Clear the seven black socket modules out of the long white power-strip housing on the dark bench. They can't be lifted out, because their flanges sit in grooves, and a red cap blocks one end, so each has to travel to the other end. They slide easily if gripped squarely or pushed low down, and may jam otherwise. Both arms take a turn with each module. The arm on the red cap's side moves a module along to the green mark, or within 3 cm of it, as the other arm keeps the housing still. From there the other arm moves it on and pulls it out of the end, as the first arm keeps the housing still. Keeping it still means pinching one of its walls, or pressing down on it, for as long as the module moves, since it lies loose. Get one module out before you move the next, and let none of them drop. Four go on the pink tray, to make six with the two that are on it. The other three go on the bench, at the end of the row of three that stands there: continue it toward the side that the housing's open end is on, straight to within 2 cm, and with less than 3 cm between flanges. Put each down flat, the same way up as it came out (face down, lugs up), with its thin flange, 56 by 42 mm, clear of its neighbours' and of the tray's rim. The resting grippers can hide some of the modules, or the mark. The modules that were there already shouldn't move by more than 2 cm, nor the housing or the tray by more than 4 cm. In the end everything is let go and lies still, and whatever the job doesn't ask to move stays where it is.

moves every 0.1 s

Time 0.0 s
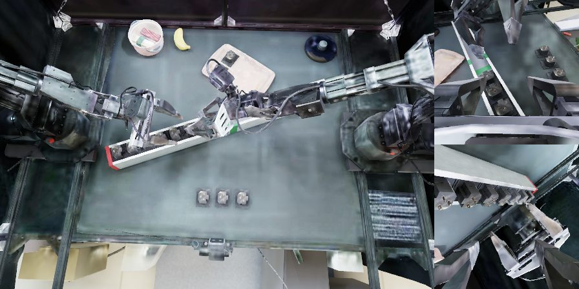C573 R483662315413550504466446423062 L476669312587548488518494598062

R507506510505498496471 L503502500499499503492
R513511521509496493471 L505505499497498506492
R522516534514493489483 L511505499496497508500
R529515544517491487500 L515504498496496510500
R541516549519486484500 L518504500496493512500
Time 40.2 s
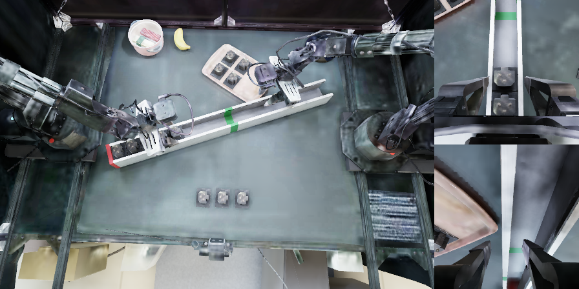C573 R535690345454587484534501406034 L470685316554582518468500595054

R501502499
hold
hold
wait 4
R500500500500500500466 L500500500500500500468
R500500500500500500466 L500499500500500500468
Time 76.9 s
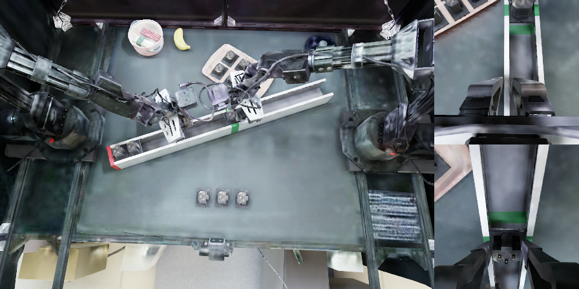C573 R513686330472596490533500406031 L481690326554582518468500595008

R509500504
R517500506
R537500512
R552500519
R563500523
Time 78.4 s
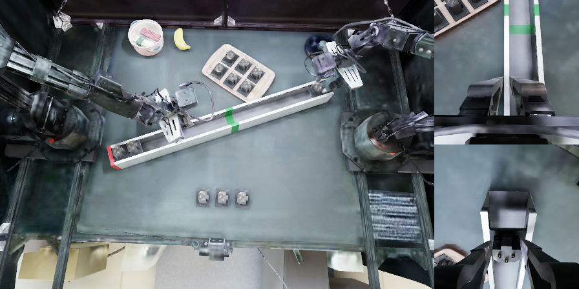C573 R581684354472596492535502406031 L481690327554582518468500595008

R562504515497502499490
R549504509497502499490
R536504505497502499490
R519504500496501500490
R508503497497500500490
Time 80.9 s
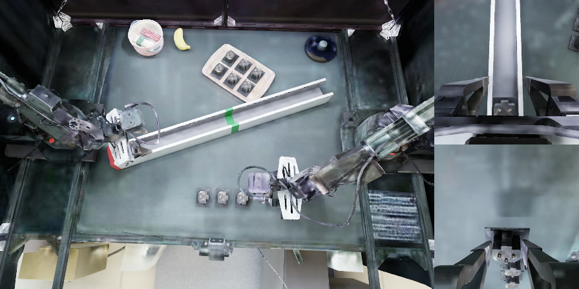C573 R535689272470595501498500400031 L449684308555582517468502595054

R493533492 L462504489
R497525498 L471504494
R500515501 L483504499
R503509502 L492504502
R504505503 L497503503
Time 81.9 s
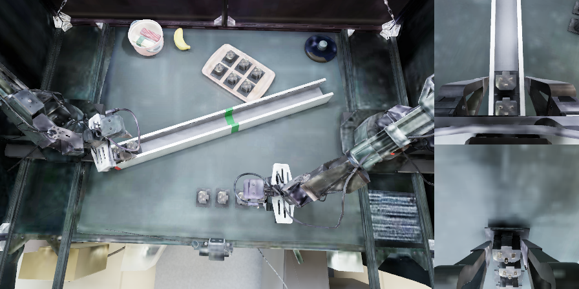C573 R534696271469595502498501400031 L440685306554582517468501595054

R502501501
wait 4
R500503497
R499506495
R499505497500500500518
R499502498500500500518
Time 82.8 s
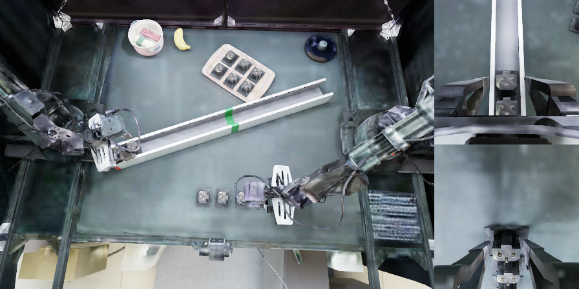C573 R534698270470595502498502400040 L440685306554582518468500595054

R499500499500500500513
hold
hold
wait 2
R498489499 L498501500
R498478499 L497500499
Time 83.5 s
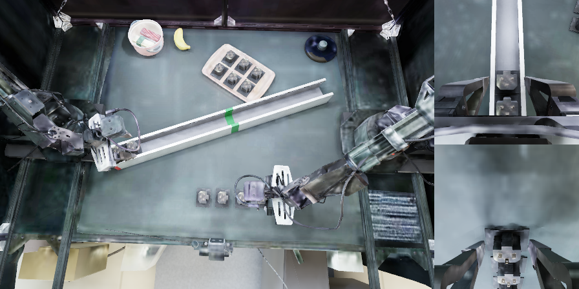C573 R535698270471596503498502400048 L440685306554582518468500595054

R499464505499498501500 L498500498
R499454510499496502500 L498500499
R502463530498494502485
R504476551498494501485
R509489570499494500491
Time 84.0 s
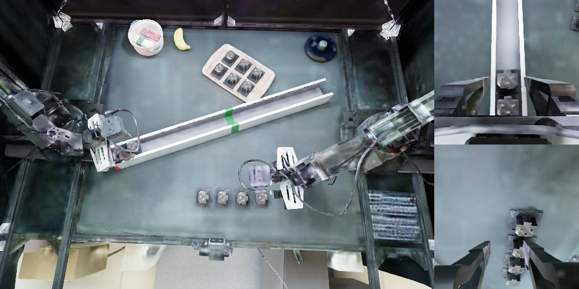C573 R536685281470595499509502400034 L439685306554582518469499595054

R512494576499493500500
R514495577499492500500
R515496577499493500500
R516497577499493500500
R516497576498493500500
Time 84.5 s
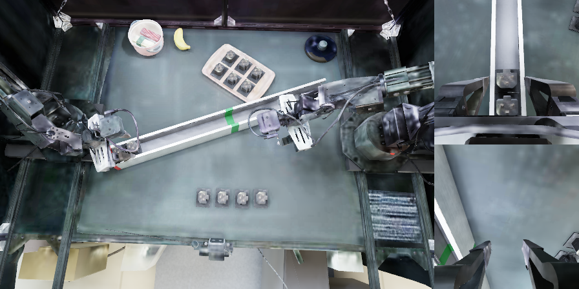C573 R542682315471596495527503404034 L439685306554582518469500595054

R515498568498495500500
R513499560497496500500
R509509538498498500500
R503518522
R500523507
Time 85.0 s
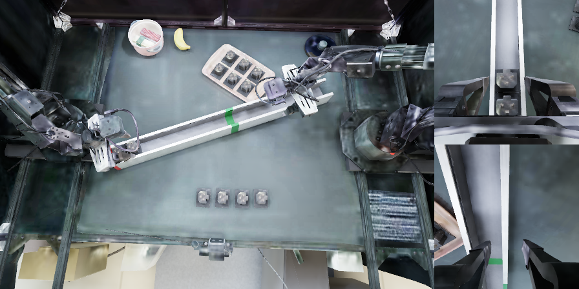C573 R547685334471595492534502406034 L439685306554582518468500595054

R501525502
R502517501
R503510501
R503505501
R504504501
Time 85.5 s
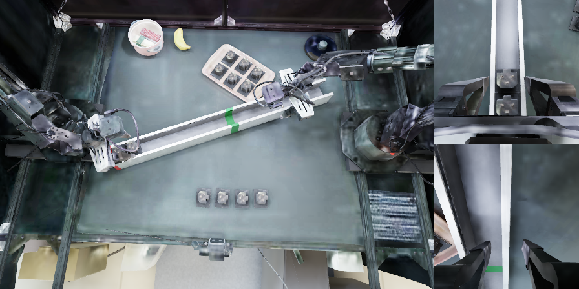C573 R546689334471595491534502406034 L439685306554582518468500595054

R504504501
R504504500
R503503501
R501502501
hold
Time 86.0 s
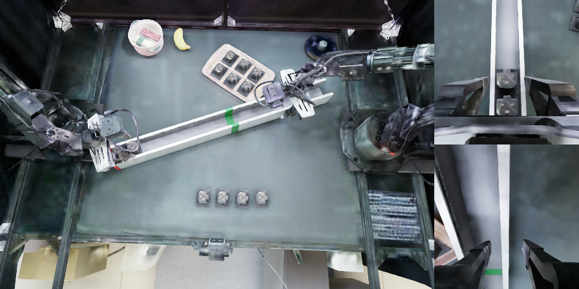C573 R547690334472595491533501406034 L439685306554582518468500595054

hold
hold
hold
R500500500500499500466 L500500500500500500468
R500500500500499500466 L500500500500500500468
R500500500500500500479 L500500499500500500481
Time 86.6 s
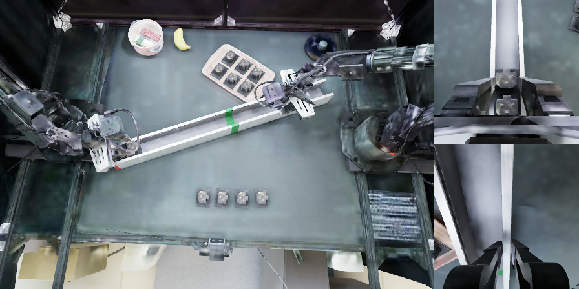C573 R547690334472595491533501406008 L439685306554582518469500595032

R500499499500500500493 L500501500500500500492
R500499500499500500493 L500500500500500500492
R500499499500500500493 L500500500501500500492
L507500503
L513499505
L527498510
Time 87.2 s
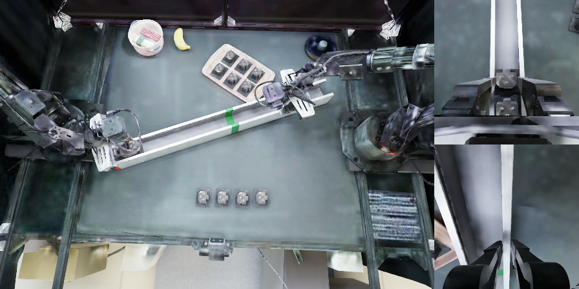C573 R547690334472595491533501406008 L442685306554582518470500595032

L537498514
L547497517
L551497519
L553497520
L555496520
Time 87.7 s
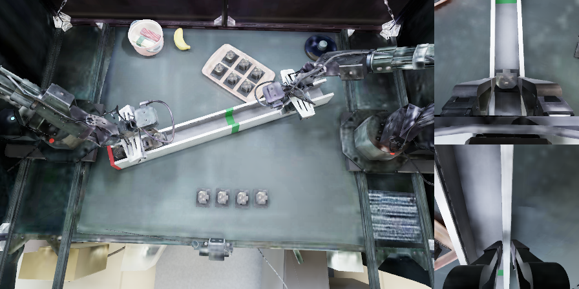C573 R547690335472596491533501406008 L461685313553583518470499595032

L554496520
L555496519
L555495519498498498490
L555495520498498498490
L555494521499498498490
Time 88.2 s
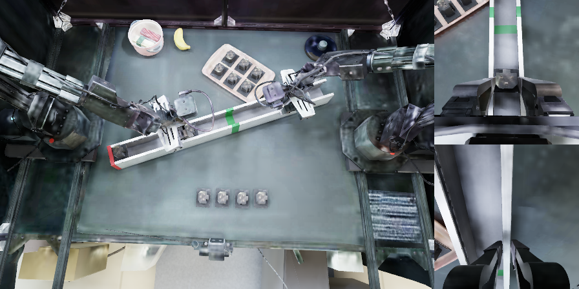C573 R547690335472596491533500406008 L483686320552583518470498595032

L555494521499498497490
L555494522498498497490
L555493521498498497490
L552492521498498497490
L548493520499498498490
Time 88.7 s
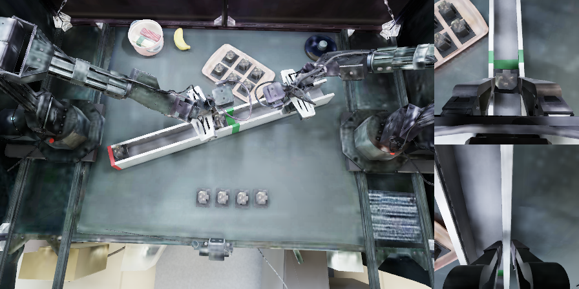C573 R548690334472596491533500406008 L503686326553583518470498595032

L538492516499498498490
L530491513499498497490
L518492509499498497490
L511491506499498497490
R499500501500500500518 L506491505499499498519
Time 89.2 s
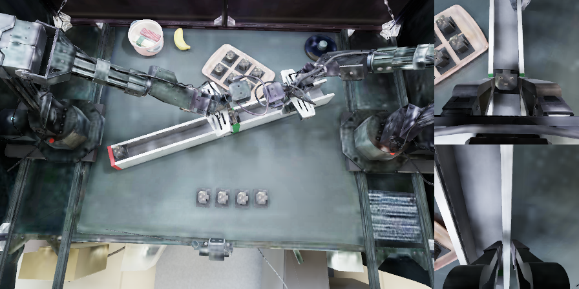C573 R548690334472596491533500406009 L513687329552583518469498595034

R499500501500500500518 L504492505499499498519
R499499501500500500514 L505489505499499497513
L505490507500498497500
L504489507500498497500
L504490507500498497500
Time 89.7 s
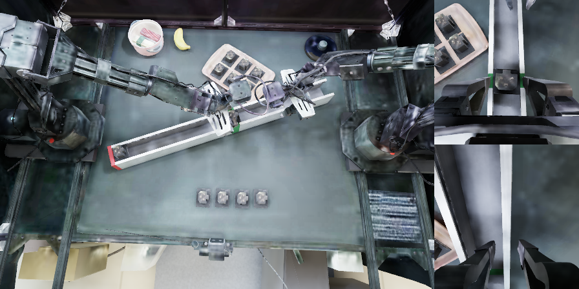C573 R547690334472595491532500405024 L513687330552584518469499595049

L504490503
R497493501500499500528 L496491497
R493484502500500500528 L487492493
R477484503500500500517 L468496487
R463488502 L454501483
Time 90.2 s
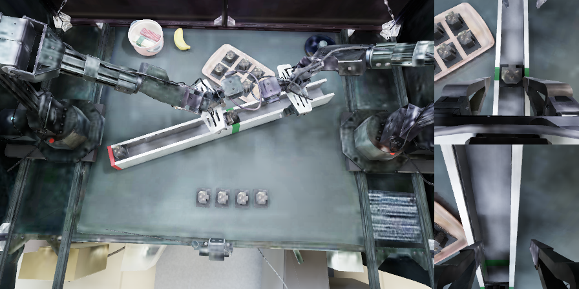C573 R542686336472596491533500405052 L507685330554582519466500594049

R452495498 L446502484500503501479
R447499495 L443503489500503501479
R445501489 L446506493500502501488
R446501484 L449509493
R456501483 L464516492
